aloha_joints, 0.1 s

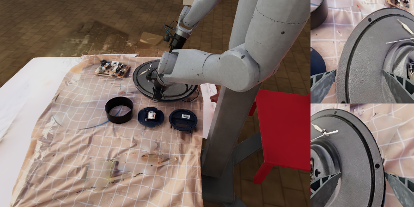R joints -85 -45 47 -45 61 18 31, 291 -354 55, 34 38 -86, 5 -92 -39, 76. L joints 87 -94 -48 -57 -49 26 22, 296 -108 62, 31 -36 -88, -7 -93 36, 77. Camera 148 642 752, 15 -69 -71, -98 -21 0
[1.522, -1.633, -0.831, -1.003, -0.850, 0.451, 0.390, 0.93, -1.486, -0.793, 0.823, -0.777, 1.063, 0.311, 0.541, 0.92]

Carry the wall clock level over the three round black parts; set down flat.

[1.535, -1.634, -0.830, -1.046, -0.856, 0.468, 0.400, 0.91, -1.502, -0.779, 0.829, -0.826, 1.077, 0.324, 0.533, 0.90]
